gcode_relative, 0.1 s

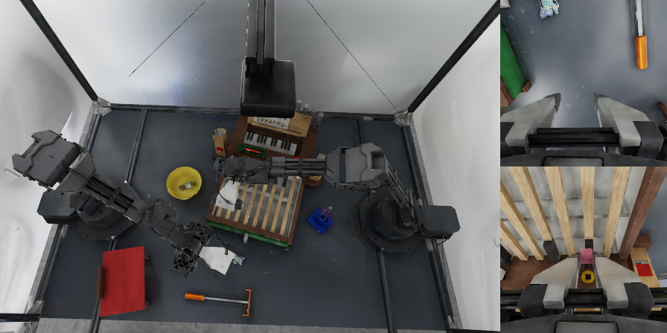R 132 29 95, 34 -9 -93, 25 97 0, 14. L -133 155 90, 0 0 -100, -93 38 0, 44. Camera -283 6 998, 43 0 -90, 4 -100 2

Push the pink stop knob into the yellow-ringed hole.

T1 G91 G1 X-1.3 Y0.3 Z0.5 A0.0 B0.0 C0.0 S0.0
T2 G91 G1 X-1.2 Y-23.5 Z-1.8 A0.0 B0.0 C0.0 S44.9
